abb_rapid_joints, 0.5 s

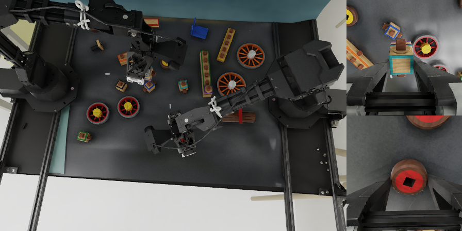R joints 21 29 2 0 59 -2, -164 -40 21, 0 0 -100, 92 39 0, 51. L joints 0 4 3 0 83 11, 5 87 204, 0 0 -100, -98 18 0, 30. Camera -307 -14 811, 27 1 -96, 7 -100 1
T_ROB_R: MoveAbsJ [21.0,29.3,1.7,-0.1,58.8,-1.9], vmax, fine, tool0;
T_ROB_R: g_MoveTo 51.0;
T_ROB_L: MoveAbsJ [0.1,4.1,3.0,0.3,82.9,10.7], vmax, fine, tool0;
T_ROB_L: g_MoveTo 30.5;

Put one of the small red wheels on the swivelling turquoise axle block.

T_ROB_R: MoveAbsJ [20.7,16.8,10.2,0.5,60.3,-2.6], vmax, fine, tool0;
T_ROB_R: g_MoveTo 9.5;
T_ROB_L: MoveAbsJ [0.2,3.9,1.5,0.3,84.6,10.8], vmax, fine, tool0;
T_ROB_L: g_MoveTo 0.0;
